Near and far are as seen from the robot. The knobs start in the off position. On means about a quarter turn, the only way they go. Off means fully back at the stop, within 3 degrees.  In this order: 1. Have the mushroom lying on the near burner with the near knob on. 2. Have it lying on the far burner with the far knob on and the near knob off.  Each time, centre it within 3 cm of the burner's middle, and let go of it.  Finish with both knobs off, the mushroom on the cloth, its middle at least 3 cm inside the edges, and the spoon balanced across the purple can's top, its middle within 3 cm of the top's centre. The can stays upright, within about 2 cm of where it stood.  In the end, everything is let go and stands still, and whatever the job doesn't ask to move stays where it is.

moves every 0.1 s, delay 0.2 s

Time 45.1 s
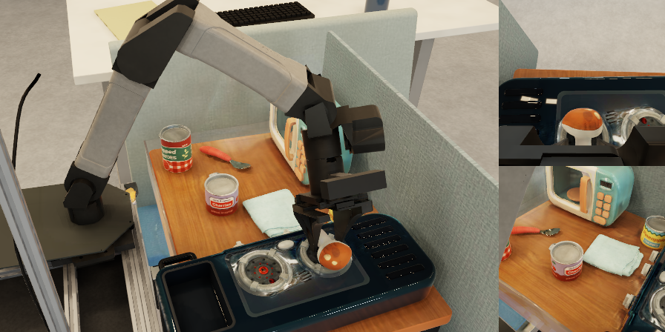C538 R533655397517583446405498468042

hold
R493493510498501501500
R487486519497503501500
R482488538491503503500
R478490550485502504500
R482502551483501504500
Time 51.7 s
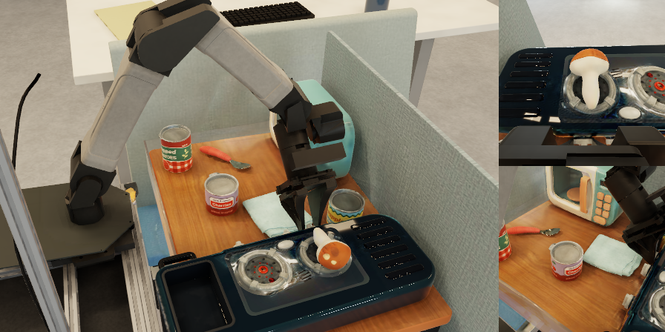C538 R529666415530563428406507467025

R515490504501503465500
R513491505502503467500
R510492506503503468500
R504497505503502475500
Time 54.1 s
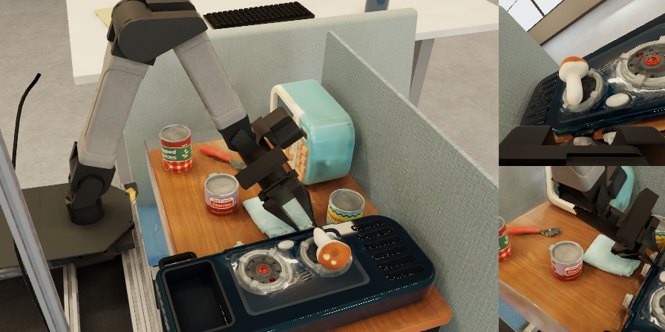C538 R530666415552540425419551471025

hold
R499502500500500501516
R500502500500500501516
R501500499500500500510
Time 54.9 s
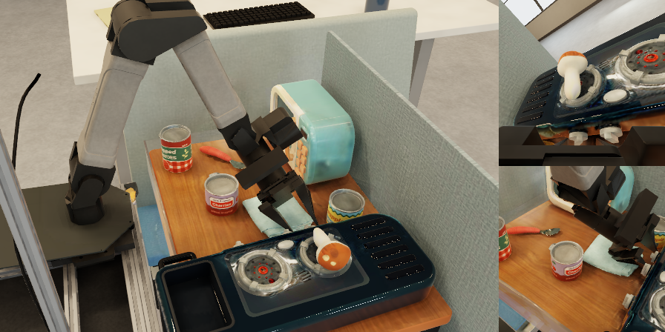C538 R529667416552543426418549471041

R499495504
R494494510499501499500
R491494512499500502500
R489495513500499506500
R488497508502497516500
R487499504505496525500
R487500502506495531500
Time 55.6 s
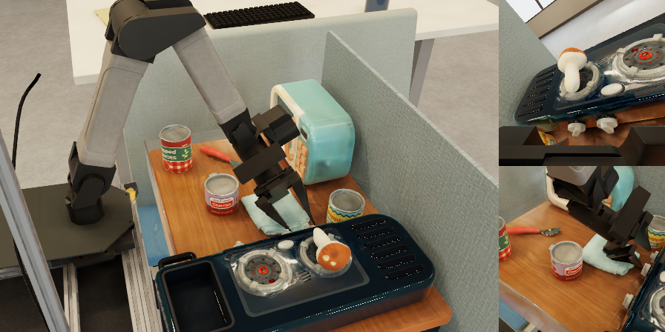C538 R526668419550545426415543469041

R486500498505495533500
R485501493502497534500
R483504491499498535500
R486507492495499535500
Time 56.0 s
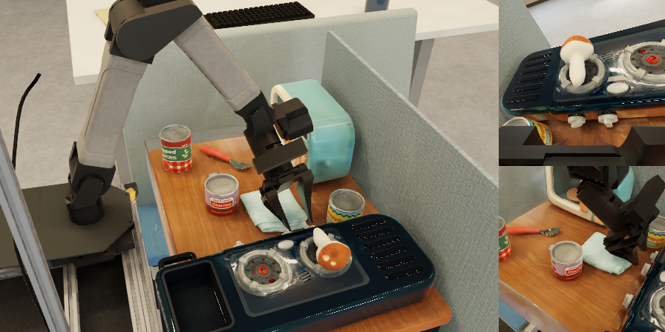C538 R525667420539562432408521467041

R487509491493499534500
R495502493494500524500
R500500500500500500500
R500500500500500500500
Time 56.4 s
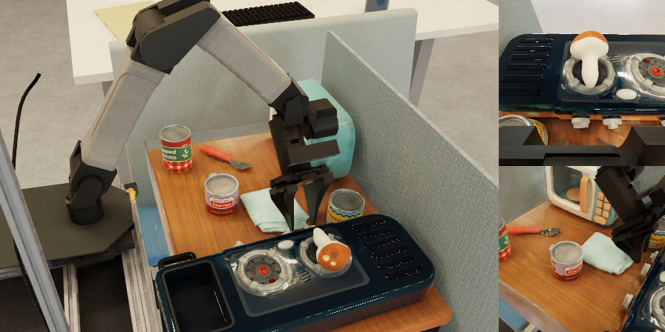C538 R526668421524568431406498465041

R499503500
R495502498
R495502497
R495502496
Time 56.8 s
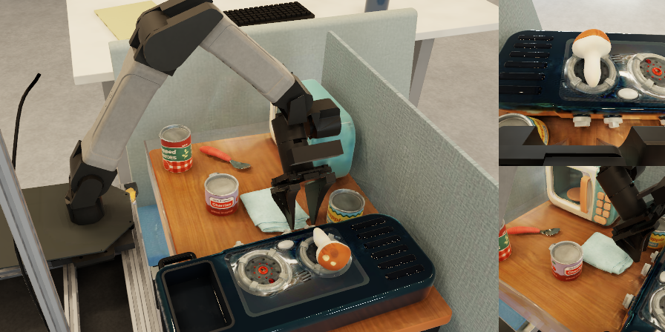C538 R526668421523569432406497465041

R495501496
R495501496
R494501495
R494501495
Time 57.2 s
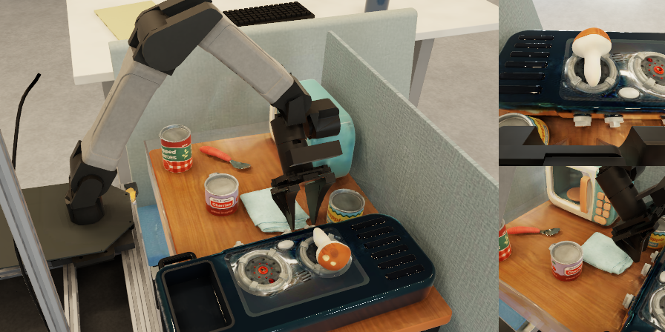C538 R526668421524569432406499465041

R495501496
R497500497
R498500498
R498500497
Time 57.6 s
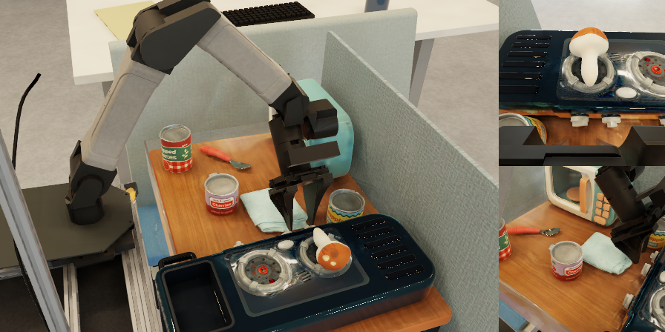C538 R525668421524569432406498465041

R499500498
R499500498
hold
R499500495497500503500
R499500492496501506500
R500499492496501507500
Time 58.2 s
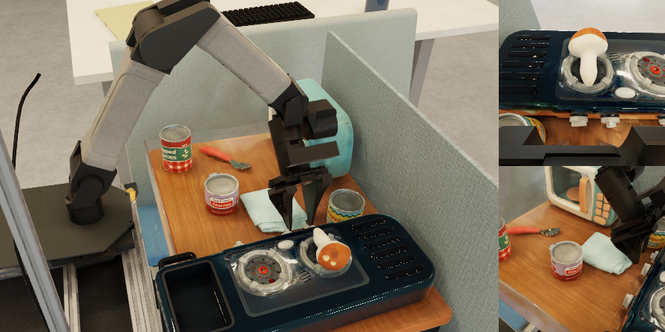C538 R525668421524569432406498465041

R503498492496501508500
R505498492497501507500
R506498491497501508500
R509498490497501506500
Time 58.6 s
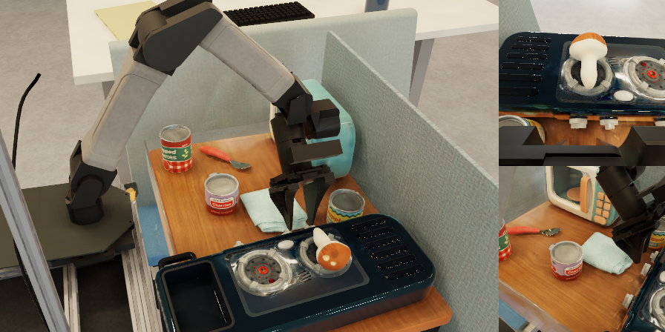C538 R524667420520568429406492466041

R513497491497500505500
R513497491498500502500
R516496491
R515496492
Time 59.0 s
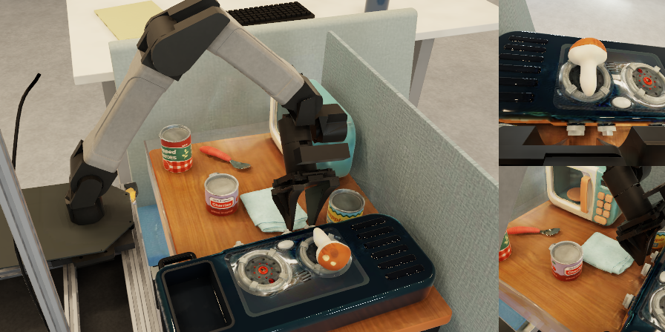C538 R525667417515567427407486467041

R516497492
R515497492
R514497493
R514497495500501497500
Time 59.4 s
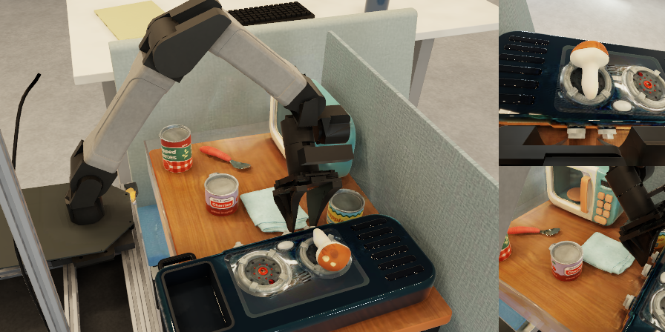C538 R525666416515567427407484466041

R515497496500501496500
R515497496500501496500
R513497497500500497500
R510499500
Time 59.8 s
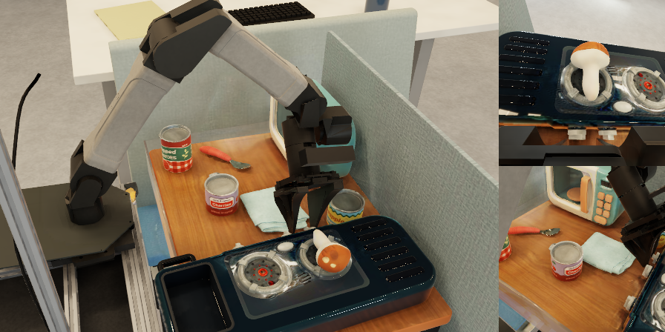C538 R526666414514567427407484467041

R506500504
R504501504
R503501504
R502500503
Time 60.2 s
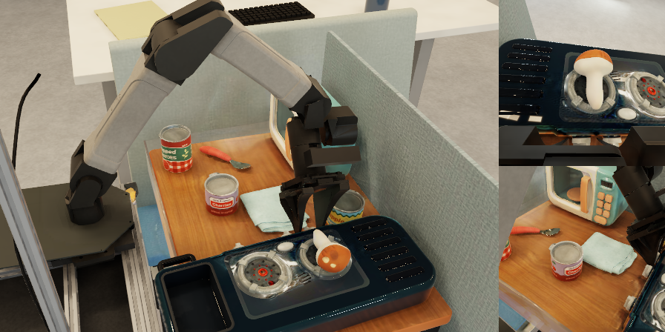C538 R528666414515566427407485467041

R501500502
hold
hold
hold
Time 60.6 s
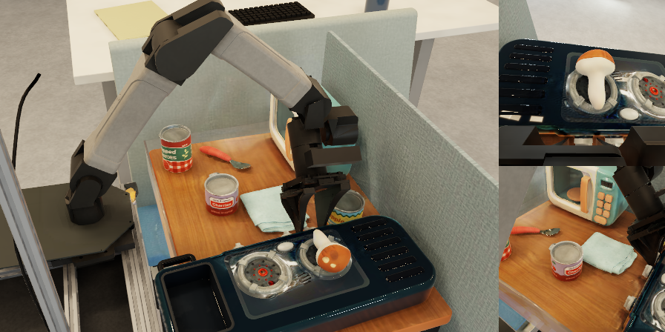C538 R529666414516566427407486467041

hold
R499500501501500500481
R499500501501500500481
R499500501501500500492
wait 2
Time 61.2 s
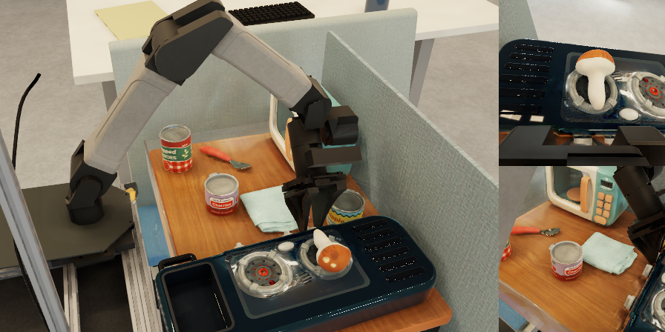C538 R529666414516566427407486467025

hold
R502499502501501495500
R505497502501500491500
R506497502501500488500
R506494502501500486500
R507494503501501484500
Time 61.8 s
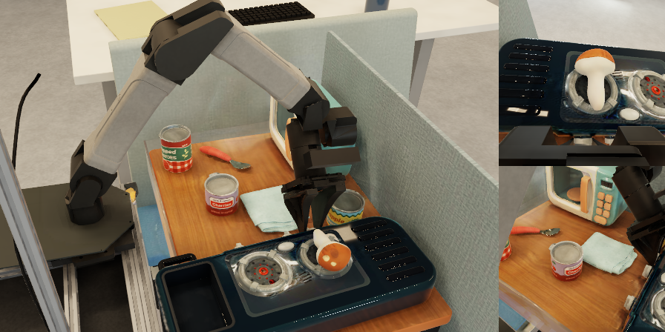C538 R529666414518566427406489467025

R508494503501501483500
R508494503501501481500
R508494503501501480500
R508493503501501479500
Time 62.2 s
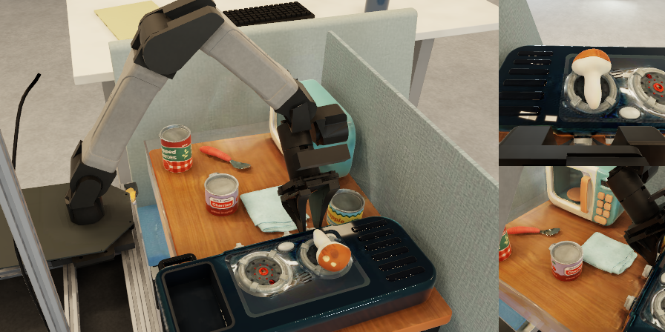C538 R529666414526564427406500466025

R508494503501502480500
R507494503501502480500
R507494503501502480500
R507494503502502479500
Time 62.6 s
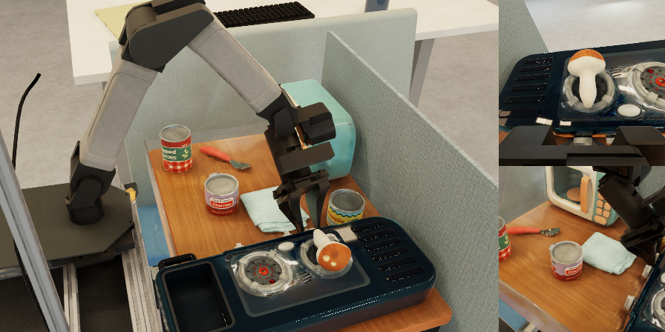C538 R529666414535559427407514467025

R507494503502502480500
R506495503502503480500
R506495503502503480500
R506495503503503480500
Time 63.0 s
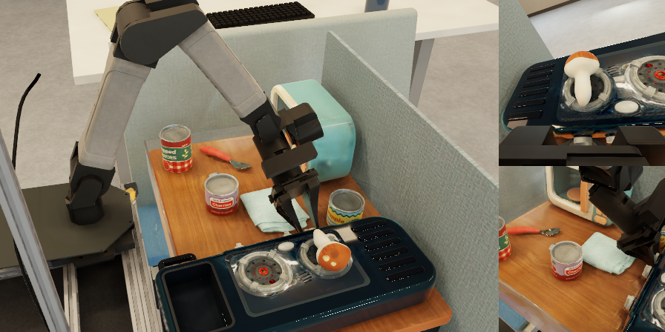C538 R530666414543552426410529468025

R505495503503503480500
R505496503504503480500
R504496502504503481500
R503497502504503482500
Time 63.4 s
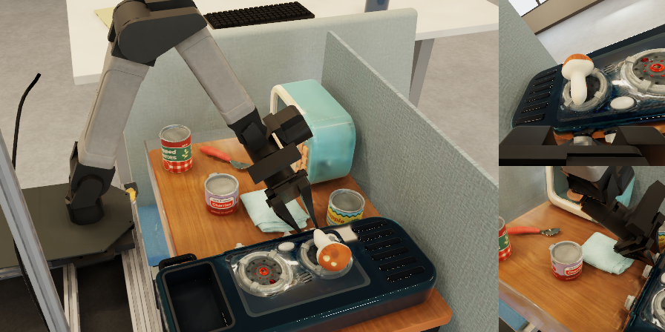C538 R530666414549544425415543469025

R502498502503503484500
R502499502502503486500
R501499502502503487500
R500501501501503489500
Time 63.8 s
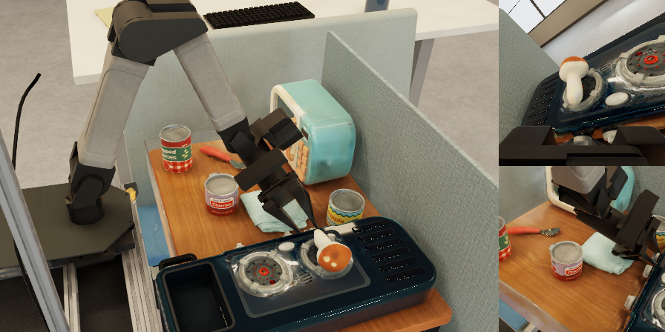C538 R530666414553538425421555472025

R499502501501502490500
R499502501500502493500
R499502501500501495500
R499502501500501497500
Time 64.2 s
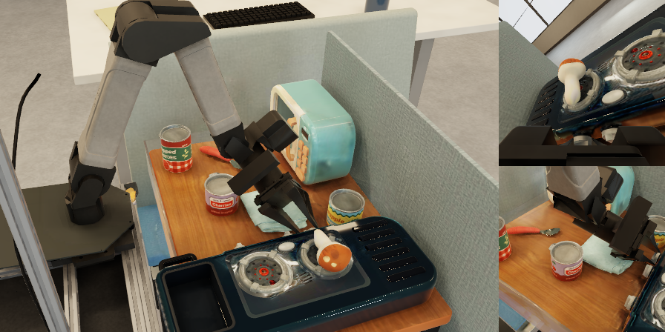C538 R530666414555534424425561474025

R499502501
R499502501
R498502501
R498502501
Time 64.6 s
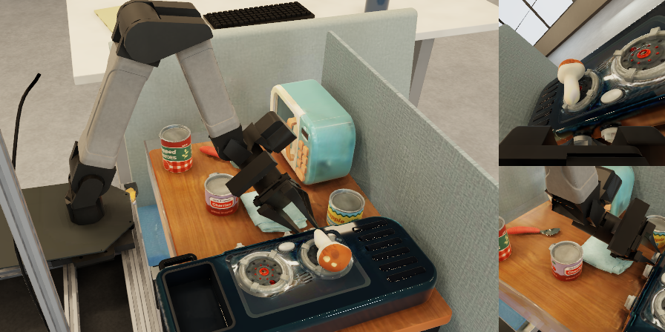C538 R530666414555533423426562474025

R499502501
R499503501
R499503501
R499503501
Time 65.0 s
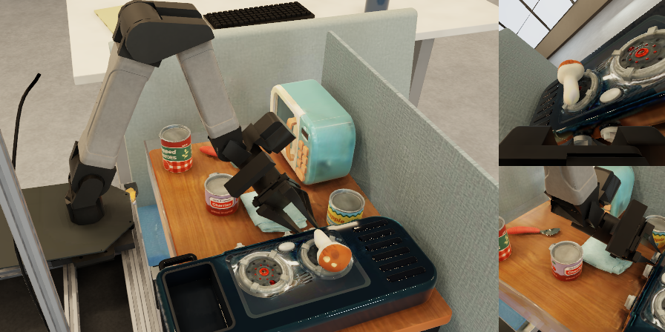C538 R530666414555532423428564475025

R499503501
R499502501
R499502501
R499502501
R499502501
R499502501
R499502501
R499502501
R499502501
R499502501
R499502501
R499502500
R499502500
R498502500
R499502500500500501510
R499501500500500501510
R499500500500500501507
R500497497
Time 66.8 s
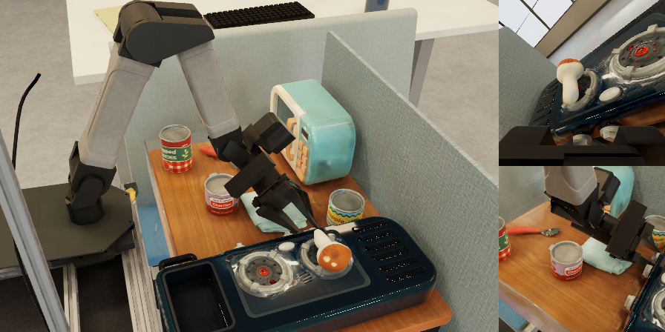C538 R530667415556534424427563474037

R501497497
R501496497
R501497497
R501497497
R501497497
R501497498
R501497498
R501497499
R501497499
R501497499
R501497499
R501497499
R501497499
R501497499
R501497499
R501497499
R501497499
R501497499
R501497500
R501497500
R501498500
R501498500
R501498500
R501498500
R501498500
R501498500
R501498500
R501498500
R501497499
R502496499
R502496498
R503495498
R503496498
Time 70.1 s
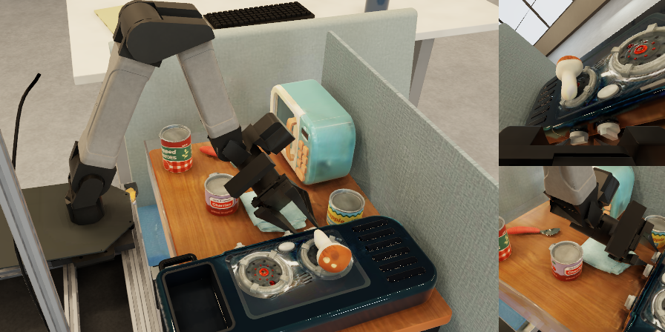C538 R530667414555533424426563474035

R503498499
R503498500
R503499500
R503499501
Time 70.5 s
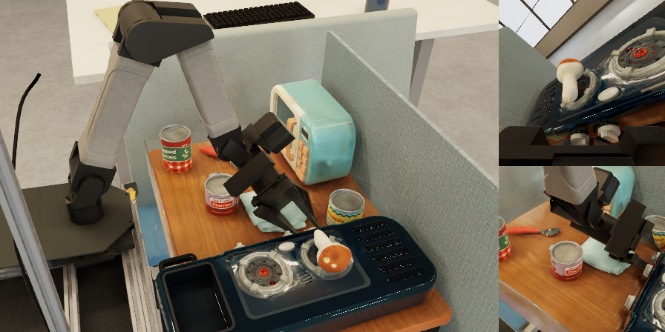C538 R530666414555532423426563474035

R503499501
R503500502
R503500503
R503501503
R503501503
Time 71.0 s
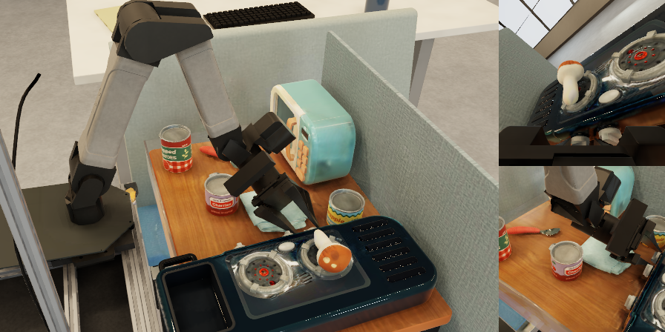C538 R530666413554532423426562474035

R502501503
R501500502
hold
hold
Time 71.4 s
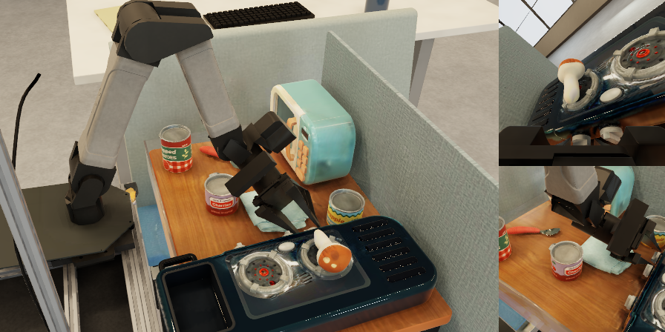C538 R530666414555533424426563474035

hold
R500500500500500499488
R500500500500500499488
hold
hold
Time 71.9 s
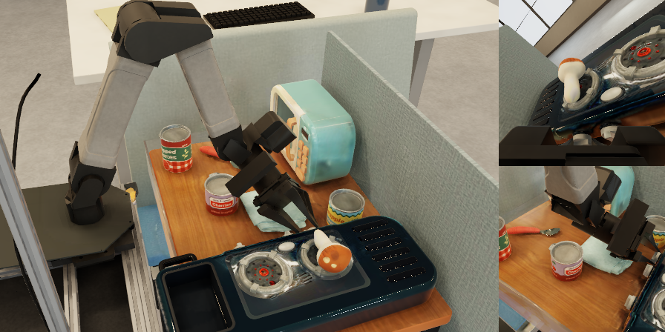C538 R530666414556533424427563474025

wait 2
R498502499499499504500
R496503499499498508500
R496503498499498511500
R495503498499497513500
R494505498499497516500
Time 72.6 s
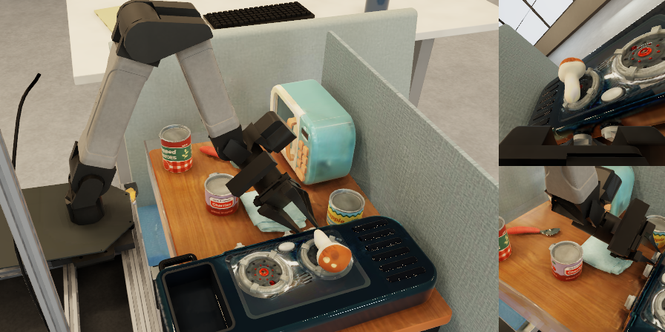C538 R530666414556535424426562474025

R493505498498497518500
R492506498498497520500
R492506498499497521500
R491506498500497522500
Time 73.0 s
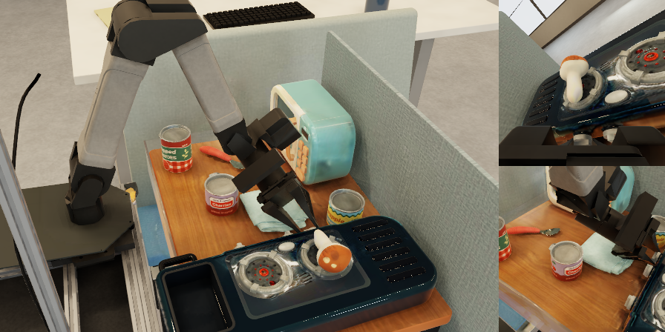C538 R530666414553540426420553472025

R491506498500497522500
R489506498500497522500
R489506498500497522500
R488506498500498522500
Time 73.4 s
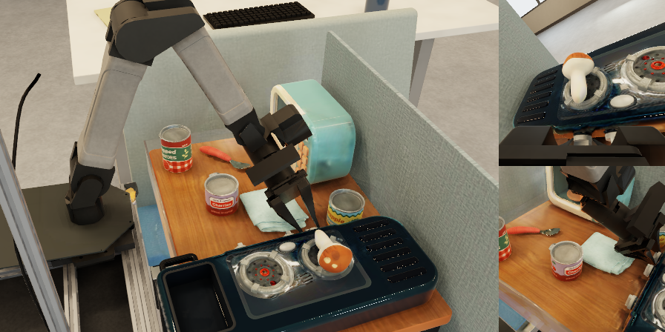C538 R530666414548549427413539469025

R488506498500498522500
R488506498499499522500
R487508498498499522500
R487510498497499522500
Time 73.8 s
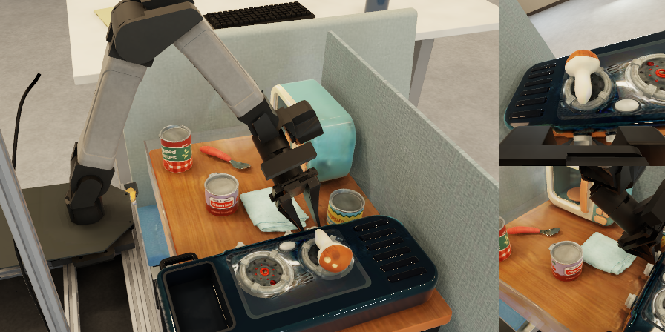C538 R530665414542557429409526468025

R486510497497499523500
R486509496497499523500
R487508496497500523500
R488506496497500522500
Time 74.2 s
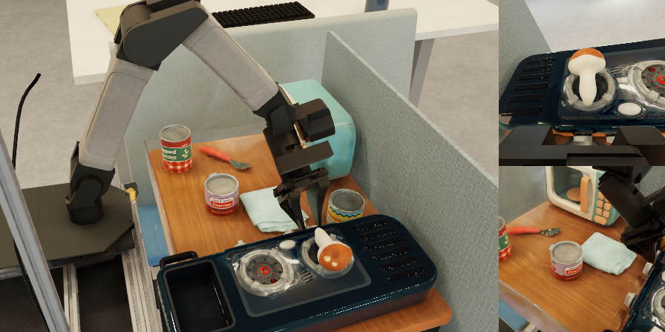C538 R530666415533564430407512466025

R488506496497500521500
R489505496497501518500
R490504496497501516500
R493503497497501513500
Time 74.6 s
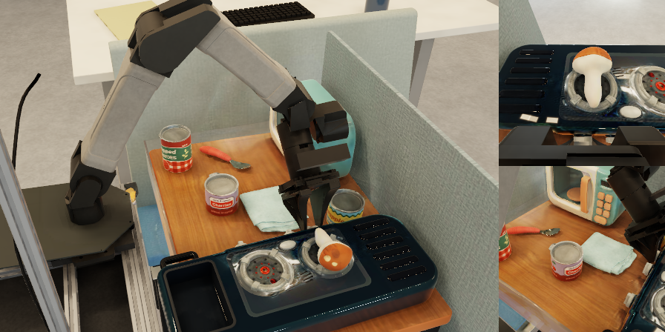C538 R530666415523568430406497466025

R496501498497501511500
R496501498497501508500
R496501498498500506500
R495502497498500505500
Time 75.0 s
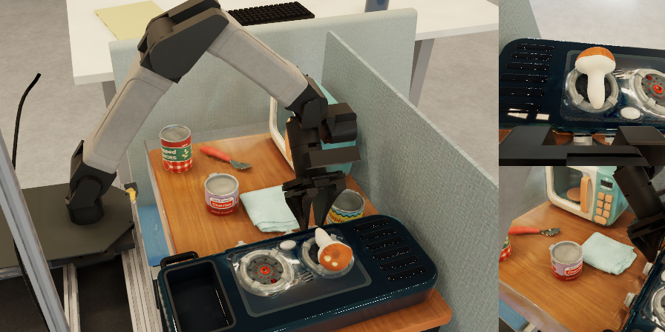C538 R530666415518569430407490466025

R494503497498500505500
R494503497497501505500
R494502497497501505500
R495502497497500504500
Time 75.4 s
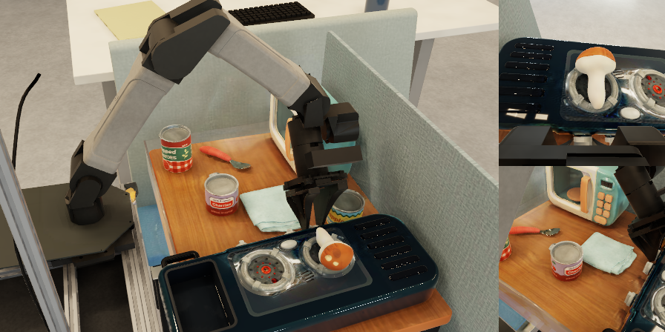C538 R530666415518569430407489466025

R495502497497500503500
R495502497498500503500
R495502497498500502500
R497501497
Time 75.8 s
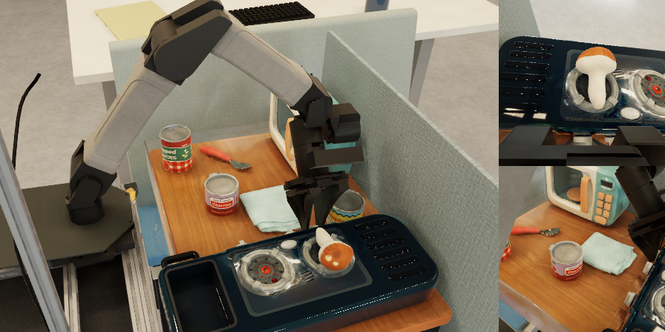C538 R530666415516570430407488466025

R497501498
R497501498
R497501498
R497501498
R497501498
R497501498
R497501498
R498501499
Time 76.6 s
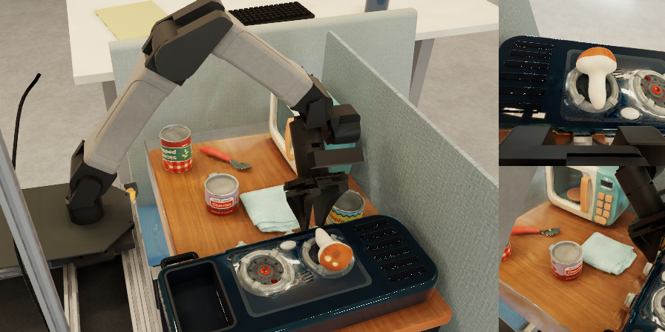C538 R530666415516569429407487466025

R498501499
R498501499
R498501499
hold
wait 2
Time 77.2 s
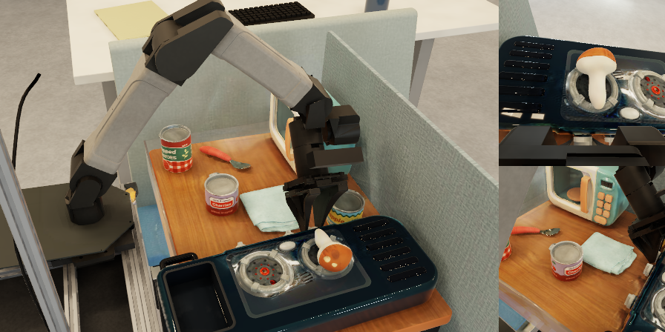C538 R529666414516568428407486466025

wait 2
R500501502501500500514
R500500502501500500514
R500500502501500500510
R502501503
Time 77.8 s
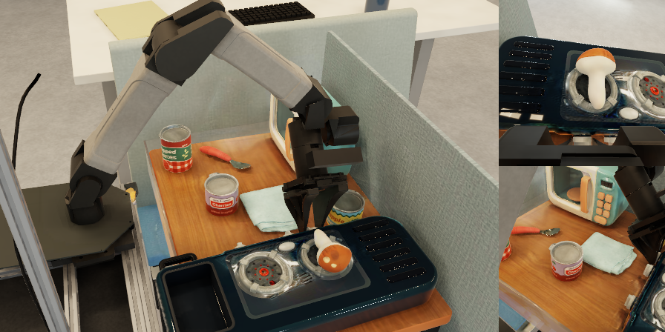C538 R528666414515567427407484467042

R503501503
R503501503
R503500502
R503499507503500499500
R503498511503501498500
R505495514505501494500
R506492515506500490500
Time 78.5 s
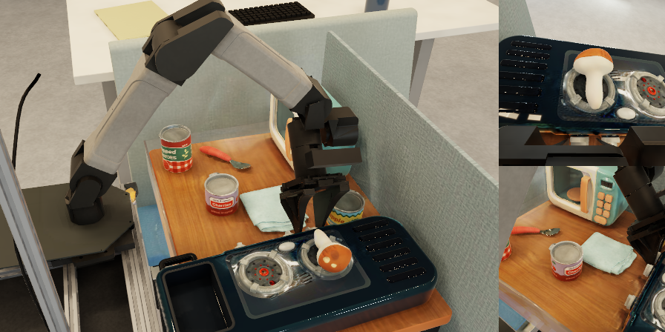C538 R528666414514567427407484467040

R507491515507499486500
R508488513508499482500
R514484513509500478500
R515482513508499477500
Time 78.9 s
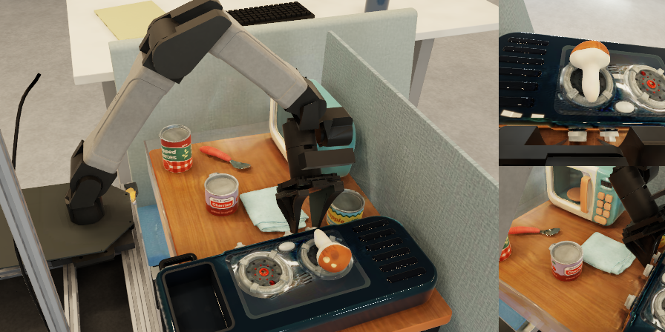C538 R526667415518568429406490468040

R515483512507499477500
R514484512506499477500
R515484511505500476500
R515484510504500475500
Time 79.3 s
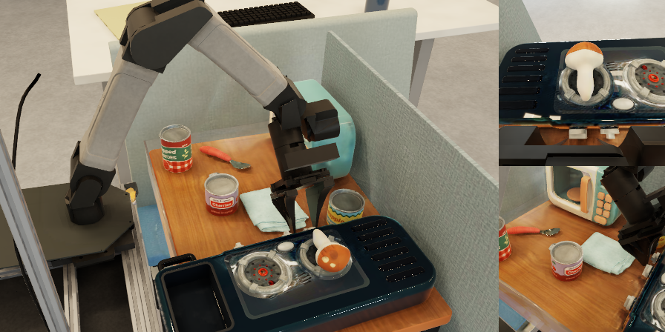C538 R526666416528568432406507468040

R517482509503501474500
R518480507502501473500
R519479506501502473500
R518479505500503473500
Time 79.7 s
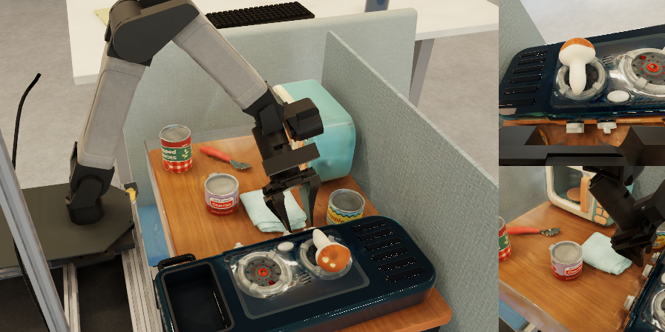C538 R525667418538564434408522468040

R518479504500504473500
R517479503499504473500
R515479502499505475500
R515479502499505475500
